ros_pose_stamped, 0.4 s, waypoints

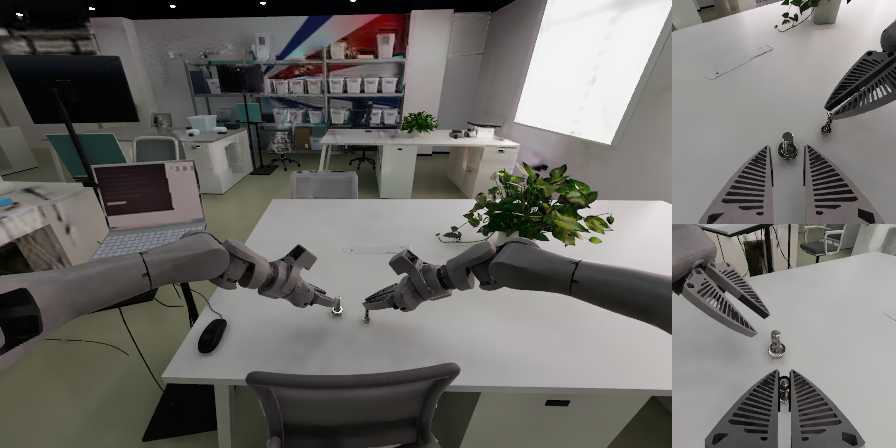R 631 -65 76, 38 64 -67, 86 -50 0, 13. L 640 55 85, 47 -53 -70, -75 -66 0, 43. Base. Camera 43 25 630, 89 0 -45, 0 -100 0
right_pose: {position: {x: 0.6310, y: -0.0647, z: 0.0763}, orientation: {x: -0.792, y: -0.454, z: -0.354, w: 0.204}}
right_gripper: {position: 0.0126}
left_pose: {position: {x: 0.6403, y: 0.0547, z: 0.0852}, orientation: {x: 0.840, y: -0.382, z: 0.351, w: 0.158}}
left_gripper: {position: 0.0427}
base: {forward: 0.0000, left: 0.0000, turn_left: 0.000}

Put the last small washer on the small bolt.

right_pose: {position: {x: 0.6329, y: -0.0620, z: 0.0765}, orientation: {x: -0.810, y: -0.467, z: -0.308, w: 0.178}}
right_gripper: {position: 0.0099}
left_pose: {position: {x: 0.6405, y: 0.0547, z: 0.0855}, orientation: {x: 0.840, y: -0.382, z: 0.352, w: 0.158}}
left_gripper: {position: 0.0437}
